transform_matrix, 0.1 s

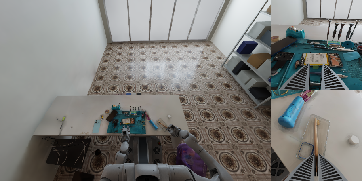R 448 -298 31, 53 23 -82, 70 -67 26, 6. L 455 191 73, 86 7 -50, 8 -100 0, 29. Camera -52 34 1289, 66 3 -75, 1 -100 -3
right matrix: 0.484 0.699 0.526 0.448 0.708 -0.667 0.234 -0.298 0.515 0.259 -0.817 0.031; gripper: 0.006
left matrix: 0.503 0.081 0.861 0.455 0.037 -0.997 0.072 0.191 0.863 -0.004 -0.504 0.073; gripper: 0.029

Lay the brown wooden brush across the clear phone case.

right matrix: 0.484 0.699 0.527 0.448 0.707 -0.667 0.236 -0.298 0.516 0.259 -0.816 0.028; gripper: 0.001
left matrix: 0.503 0.081 0.860 0.455 0.038 -0.997 0.072 0.190 0.863 -0.004 -0.505 0.073; gripper: 0.031
